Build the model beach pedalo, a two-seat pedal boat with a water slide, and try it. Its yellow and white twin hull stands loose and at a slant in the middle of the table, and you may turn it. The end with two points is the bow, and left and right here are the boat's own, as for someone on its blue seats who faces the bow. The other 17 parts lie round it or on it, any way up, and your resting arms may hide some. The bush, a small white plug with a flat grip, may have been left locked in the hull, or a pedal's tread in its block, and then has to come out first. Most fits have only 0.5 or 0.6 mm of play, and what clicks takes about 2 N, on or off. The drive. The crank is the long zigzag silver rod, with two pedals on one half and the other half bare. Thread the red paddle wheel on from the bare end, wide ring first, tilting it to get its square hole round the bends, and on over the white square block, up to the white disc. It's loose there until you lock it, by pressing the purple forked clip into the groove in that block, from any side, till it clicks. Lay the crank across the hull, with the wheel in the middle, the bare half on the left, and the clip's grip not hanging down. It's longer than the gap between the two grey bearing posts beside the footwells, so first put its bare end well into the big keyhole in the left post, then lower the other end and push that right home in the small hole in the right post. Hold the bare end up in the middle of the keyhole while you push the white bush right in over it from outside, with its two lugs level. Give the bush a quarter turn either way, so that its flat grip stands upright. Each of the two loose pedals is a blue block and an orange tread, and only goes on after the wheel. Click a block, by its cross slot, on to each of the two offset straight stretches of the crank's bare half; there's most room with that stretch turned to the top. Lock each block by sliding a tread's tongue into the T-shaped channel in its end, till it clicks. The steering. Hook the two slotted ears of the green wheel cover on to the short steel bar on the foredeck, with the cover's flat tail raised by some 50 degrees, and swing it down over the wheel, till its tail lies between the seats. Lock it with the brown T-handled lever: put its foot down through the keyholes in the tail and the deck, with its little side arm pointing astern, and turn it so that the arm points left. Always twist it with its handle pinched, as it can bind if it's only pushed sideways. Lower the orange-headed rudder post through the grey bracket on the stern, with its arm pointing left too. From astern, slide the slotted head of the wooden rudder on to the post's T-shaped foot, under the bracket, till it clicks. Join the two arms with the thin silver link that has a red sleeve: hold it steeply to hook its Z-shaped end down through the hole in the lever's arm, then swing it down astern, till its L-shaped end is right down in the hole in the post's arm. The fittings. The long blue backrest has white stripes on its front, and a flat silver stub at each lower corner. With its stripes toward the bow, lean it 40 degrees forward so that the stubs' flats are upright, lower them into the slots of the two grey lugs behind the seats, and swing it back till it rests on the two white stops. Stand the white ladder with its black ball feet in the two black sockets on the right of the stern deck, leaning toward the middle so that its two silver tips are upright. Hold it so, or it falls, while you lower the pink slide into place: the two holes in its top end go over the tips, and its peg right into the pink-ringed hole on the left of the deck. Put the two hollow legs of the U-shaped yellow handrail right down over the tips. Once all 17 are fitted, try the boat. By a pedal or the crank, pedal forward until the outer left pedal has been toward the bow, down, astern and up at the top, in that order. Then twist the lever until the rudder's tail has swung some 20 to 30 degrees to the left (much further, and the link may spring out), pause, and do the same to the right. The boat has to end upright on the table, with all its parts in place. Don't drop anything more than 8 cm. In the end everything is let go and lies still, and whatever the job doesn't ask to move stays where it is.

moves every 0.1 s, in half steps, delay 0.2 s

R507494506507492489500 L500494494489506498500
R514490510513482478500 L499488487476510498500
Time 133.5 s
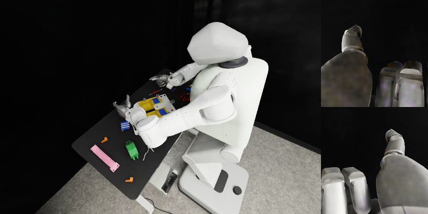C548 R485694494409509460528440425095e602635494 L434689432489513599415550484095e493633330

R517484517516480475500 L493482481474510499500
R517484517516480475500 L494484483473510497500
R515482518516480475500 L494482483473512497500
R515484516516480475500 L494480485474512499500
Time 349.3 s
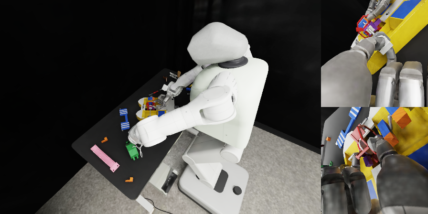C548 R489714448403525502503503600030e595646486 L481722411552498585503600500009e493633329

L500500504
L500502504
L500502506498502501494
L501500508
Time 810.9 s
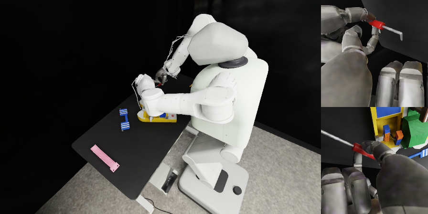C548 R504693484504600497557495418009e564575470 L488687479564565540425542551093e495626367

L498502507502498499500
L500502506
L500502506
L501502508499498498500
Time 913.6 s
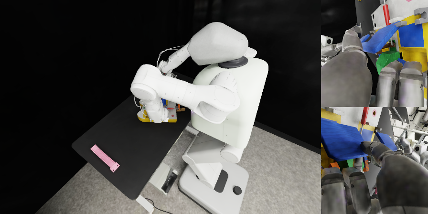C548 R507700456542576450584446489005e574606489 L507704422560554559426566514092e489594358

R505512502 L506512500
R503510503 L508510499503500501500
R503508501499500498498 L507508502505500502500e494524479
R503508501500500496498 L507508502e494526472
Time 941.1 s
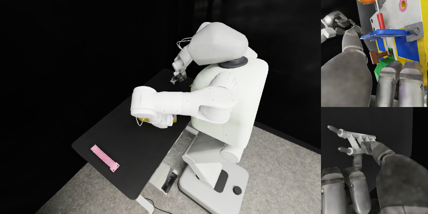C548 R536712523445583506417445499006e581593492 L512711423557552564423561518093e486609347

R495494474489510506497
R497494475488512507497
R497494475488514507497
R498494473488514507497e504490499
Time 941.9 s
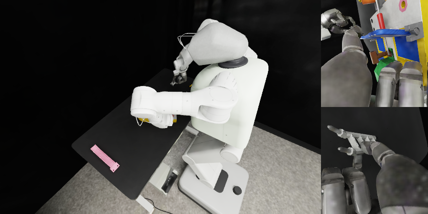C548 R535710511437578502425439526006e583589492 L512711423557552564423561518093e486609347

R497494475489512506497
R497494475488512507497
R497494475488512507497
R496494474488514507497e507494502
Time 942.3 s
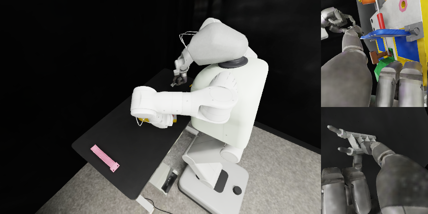C548 R535709505434575501431438538006e586588494 L512711423557552564423561518093e486609347

R497496475488512507497e504494500
R497496475489510506497
R498494473488512507497
R496494474488514507497
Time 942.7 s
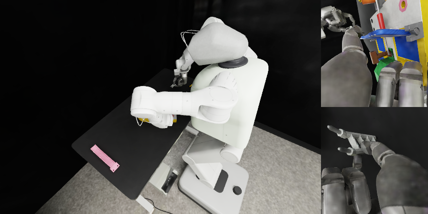C548 R534708501430572500437439548006e588588494 L512711423557552564423561518093e486609347

R498494477488512507497
R497494475488512507497
R496494474488514507497
R496494474488512509497
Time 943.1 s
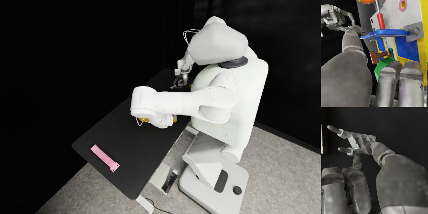C548 R534707495427568501445441559006e591588496 L512711423557552564423561518093e486609347

R497496475489512506497
R500496477489512506497
R499494475488512507497
R498494473486514508497
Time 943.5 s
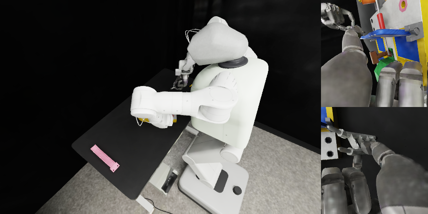C548 R534706489423564502455445570006e595589497 L512711423557552564423561518093e486609347

R497494475488512507497
R497496475489512506497
R496496474488512507497
R498496473488512507497
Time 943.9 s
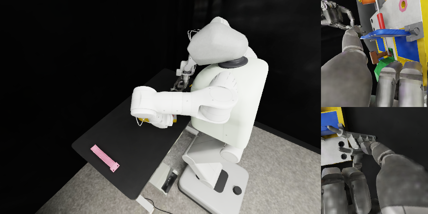C548 R533705484421561503464449578006e598590498 L512711423557552564423561518093e486609347

R499494475488512507497
R497494475488512507497
R496496474488512507497
R498496473488512507497
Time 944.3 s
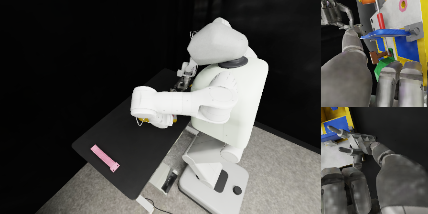C548 R532704478418557505475456586006e602592499 L512711423557552564423561518093e486609347

R499496475488512507497
R499498487493508503497
R499498487494506502497e522516507
R498496484493508505497e526520507
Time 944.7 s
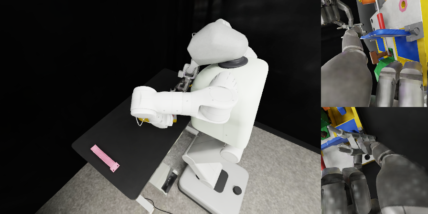C548 R532703473416554508483462591006e604594500 L512711423557552564423561518093e486609347

R502498482491508505497
R498496484491508505497
R499496485493508503497
R499498485494506502497
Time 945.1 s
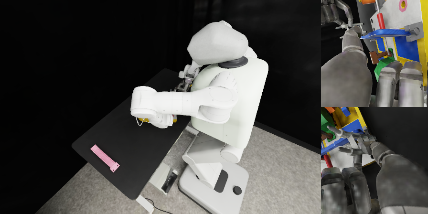C548 R532702470415552509489466593006e607597501 L512711423557552564423561518093e486609347

R498498490494504502497e520518503
R499502492496504501497e521522505
R502508495498504501497
R500508494497502503497
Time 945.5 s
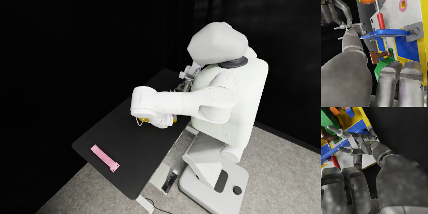C548 R532702467415551511494470595006e610600502 L512711423557552564423561518093e486609347

R500506494
R500506494498502501497
R499504496e511516502
R500506496498502501497e515518501
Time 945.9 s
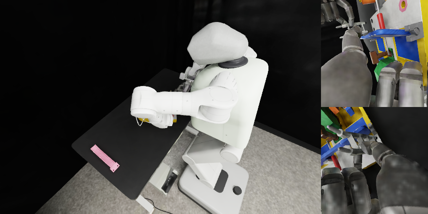C548 R532704466414550511496471596006e610602502 L512711423557552564423561518093e486609347

R503508497496502501497
R500504496
R498504494499502503497
R498504494
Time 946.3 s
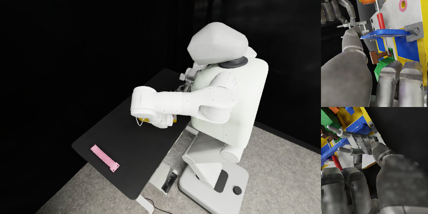C548 R532705466414550512497473596006e612604502 L512711423557552564423561518093e486609347

R500504496498502501497e511516500
R499504496496504501497e513516499
R502508495
R500504496
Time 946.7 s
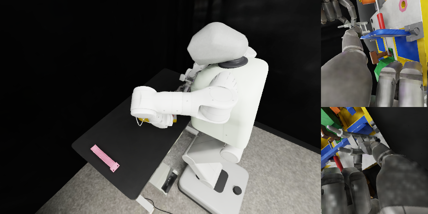C548 R532706464414549513500474597006e612606502 L512711423557552564423561518093e486609347

hold
hold
hold
hold
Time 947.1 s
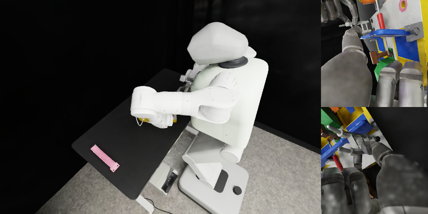C548 R532706464414549513500475597006e612607502 L512711423557552564423561518093e486609347

R498502501
R500506500498502501497
R500508500
R501508502498504501497
R500504500e513512499
R500504500e513514499
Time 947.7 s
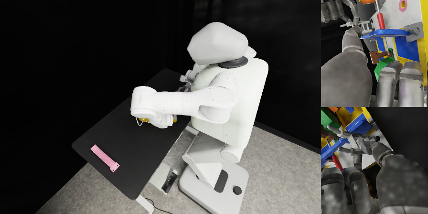C548 R532707464414549514502476597006e612608502 L512711423557552564423561518093e486609347

R503508501
R503508501
R500508500
R500506500
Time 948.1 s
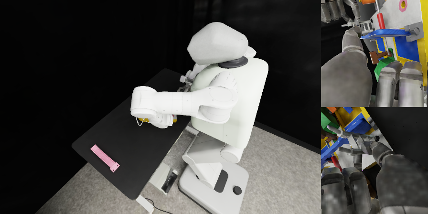C548 R532708464414548514503476597006e613610502 L512711423557552564423561518093e486609347

hold
hold
hold
hold
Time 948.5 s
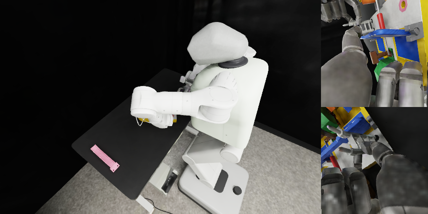C548 R532709464414548514503476597006e613611502 L512711423557552564423561518093e486608347

L496496489496498501500
L490492480494498502500
L487488477493498503500
L487488477492498501500
L487490477492498501500
L487490477492498501500
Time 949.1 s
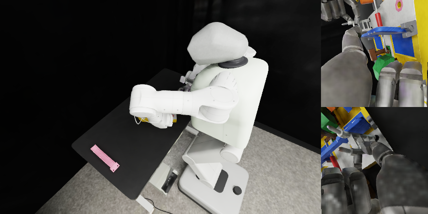C548 R532709464414548514503476597006e613611502 L510709419555555562422561514093e486605345

L487490477492498501500
L491492482e500486483
L491492482496498501463e500486483
L487492477494498500463
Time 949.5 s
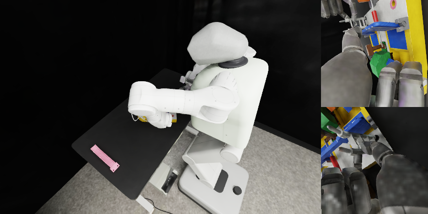C548 R532709464414548514503476597006e613611502 L507707414554559560422561509093e486599343

L485490478492498501486
L487490477492498501500
L487490477492498501500
L487490477492498501500
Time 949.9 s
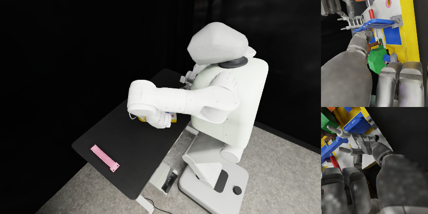C548 R532709464414548514503476597006e613611502 L505706409553563557421561505056e486595340

L487490477493498503500
L489494483
L487496483494500500500
L486494480492498501500
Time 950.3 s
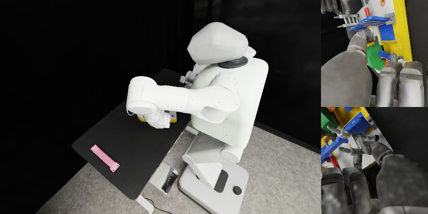C548 R532709464414548514503476597006e613611502 L502704404551566555420561501056e487591338

L483494479492498501500
L483494477492498501500
L483494479492498501500
L485494478492498501500
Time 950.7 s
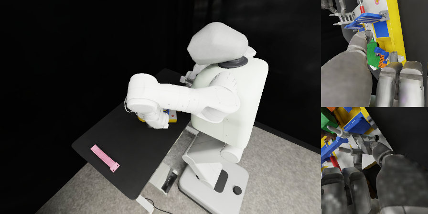C548 R532709464414548514503476597006e613611502 L499703400550570551420560496056e487587337

L485494478492498501500
L487496483
L486498486494500502500
L482500481492498501500
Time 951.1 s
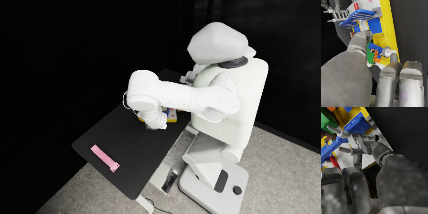C548 R532709464414548514503476597006e613611502 L496702395549573548420559492056e489583336

L480500480492498501500
L480500480492498501500
L480498482492498501500
L480498482492498501500
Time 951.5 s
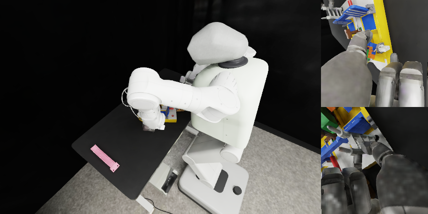C548 R532709464414548514503476597006e613611502 L493702392548576544420558488056e489581336

L480500480492498501500
L485500484
L485500484494500500500
L482500481492498501500
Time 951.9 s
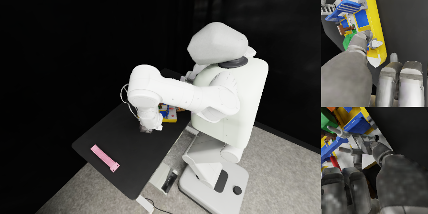C548 R532709464414548514503476597006e613611502 L488702387547579540419557483056e490579336

L480500482493498503500e502496495
L480502482492498501500
L478502481492498501500
L478500481492498501500
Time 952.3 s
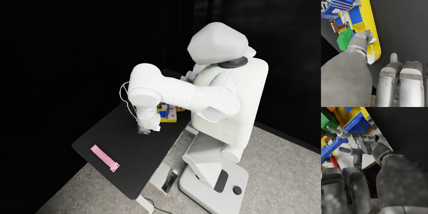C548 R532709464414548514503476597006e613611502 L484702383546581536419555479056e491578336

L480500482492498501500
L486500486
L485502484494498500500
L480502482492498501500
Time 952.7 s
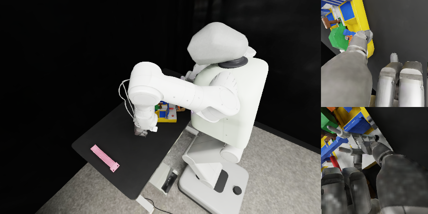C548 R532709464414548514503476597006e613611502 L480702380545583533419553475056e491577337

L478500483492498501500
L480500482492498501500
L480502480492498501500
L480502480492498501500
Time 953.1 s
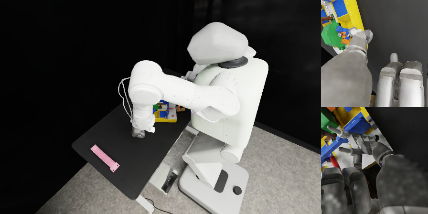C548 R532709464414548514503476597006e613611502 L476703376544585528419551471056e491576337

L480502480492498501500
L486500486
L486500486494500500500
L480502482492498501500
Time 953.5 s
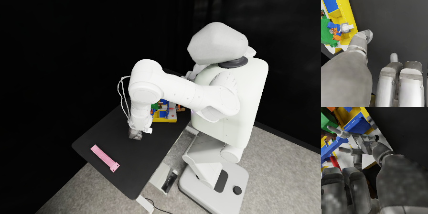C548 R532709464414548514503476597006e613611502 L472703372543587524419549467056e491576338

L480502480492498501500
L480502480492498501500
L480500482492498501500
L482502481492498501500
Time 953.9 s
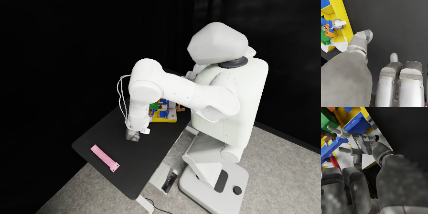C548 R532709464414548514503476597006e613611502 L469703368542589520419546464056e491575339

L480502480492498501500
L485502484494498500500
L486500486494498500500
L483502483492498501500
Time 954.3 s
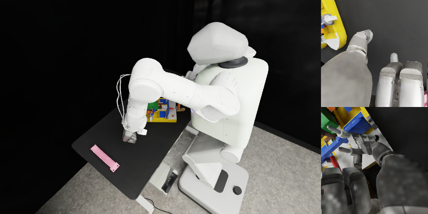C548 R532709464414548514503476597006e613611502 L465704365541590516419544460056e491576341

L480502480492498501500
L480502480492498501500
L480502480492498501500
L480502482492498501500
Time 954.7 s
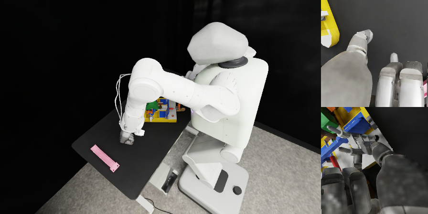C548 R532709464414548514503476597006e613611502 L460704360540591510420540456056e491576342

L480502482492498501500
L485502484494500500500
L485502484494500500500
L481504484494498500500
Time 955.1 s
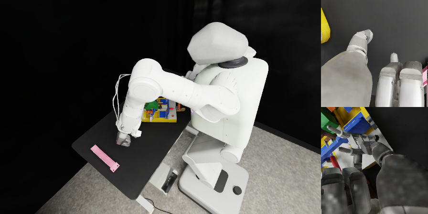C548 R532709464414548514503476597006e613611502 L456704357539592506420537453056e491578343

L478504483492498501500
L478504483492498501500
L478506483492498501500
L480506482491498499500
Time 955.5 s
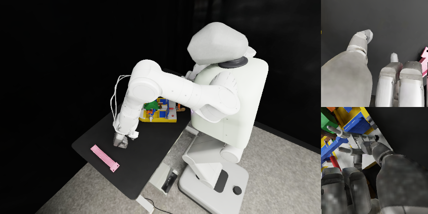C548 R532709464414548514503476597006e613611502 L452705353538592501420534450056e490579344

L480504482491498499500
L484504487
L485506489496498501500
L481508488494498500500
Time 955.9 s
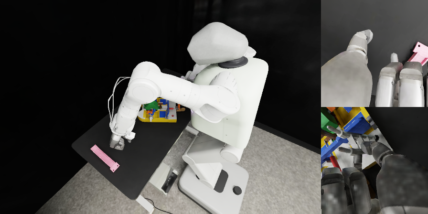C548 R532709464414548514503476597006e613611502 L448706350538592497421531448056e489582346

L477508485492498501500e498518522
L478508487492498501500e498518524
L478508487492500501500
L480510486494500500500
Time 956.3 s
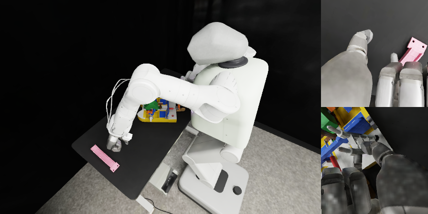C548 R532709464414548514503476597006e613611502 L443707347538592493421528445056e489585348

L479510484494498500500
L485508489494498500500
L484508491494498500500e499520520
L479508491494498500500e500524522
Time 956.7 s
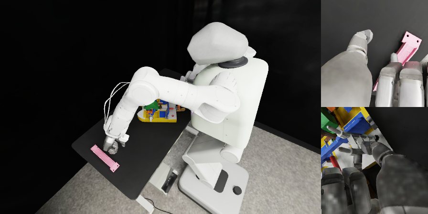C548 R532709464414548514503476597006e613611502 L438709344537592489422524443056e488590351

L479510489494500500500
L478512487494500500500
L478512487492498501500
L479510489492498501500
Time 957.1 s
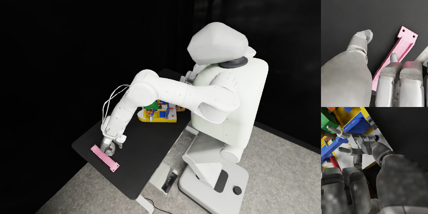C548 R532709464414548514503476597006e613611502 L434711342537592485422521441056e487595353

L479510489494498500500
L484510491e502526516
L486508492496498500500e503526518
L485508495
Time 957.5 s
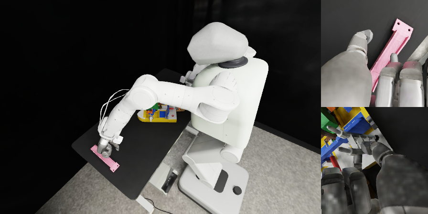C548 R532709464414548514503476597006e613611502 L429713339536591481423518439056e487600354

L486508492496500500500
L488508492496500500500
L489506493496498500500
L491506493
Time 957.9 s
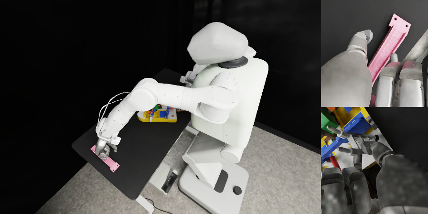C548 R532709464414548514503476597006e613611502 L426714339536591479423516438056e487605356

L492506495496500501500
L492504495e505518513
L492504497e505518513
L493504498497500499500
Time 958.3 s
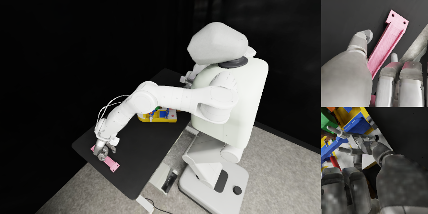C548 R532709464414548514503476597006e613611502 L424715337536590476423514437056e488609356

L495504498
L497504497
L496502495498498501500
L494502496
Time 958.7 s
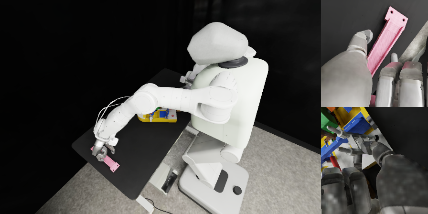C548 R532709464414548514503476597006e613611502 L422716337536590475423514437056e488612357

L495504498
L497504497498500501500e505516509
L497502497e506516511
L496502500
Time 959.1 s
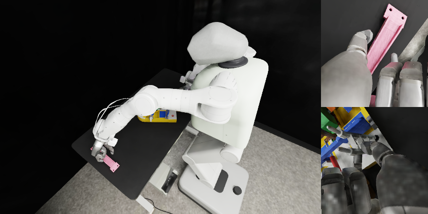C548 R532709464414548514503476597006e613611502 L421717336536590475424513436056e488614356

L495504498497500499500
L494504496
L494504496
hold
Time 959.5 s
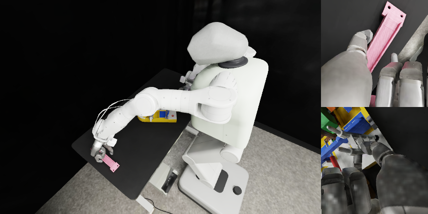C548 R532709464414548514503476597006e613611502 L420717336536589473424512437056e489617357

hold
hold
hold
hold
